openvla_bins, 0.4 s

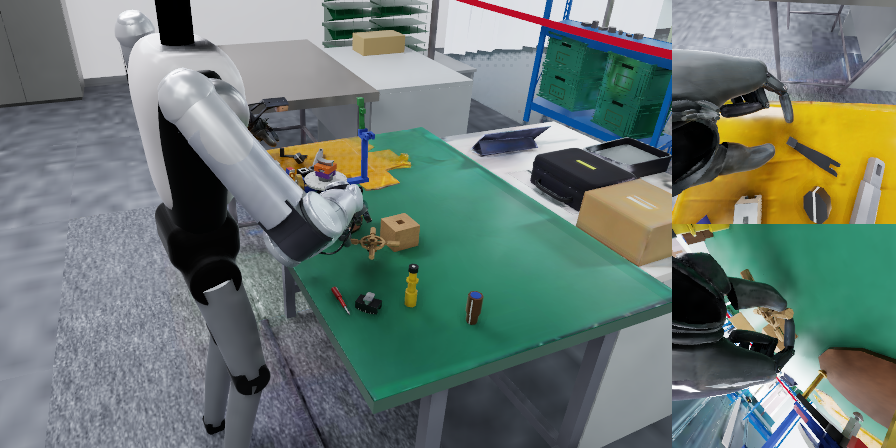R 31 44 1347, 33 83 45, 10 -50 86, 11, tips 61 135 57, 40 126 139, 26 99 68, 2 107 72, -20 113 68. L -212 -291 1890, 64 69 34, -9 51 -86, 35, tips 52 -123 93, 5 -135 149, -8 -97 68, -29 -99 69, -49 -97 67. Camera 768, 0 -86 -51

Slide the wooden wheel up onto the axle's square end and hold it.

120 132 135 128 126 126 0 128 128 128 128 128 128 128 128 128 128 128 128 128 128 128 128 128 128 128 128 128 89 128 128 128 128 128 128 128 128 128 128 128 128 128 128 128
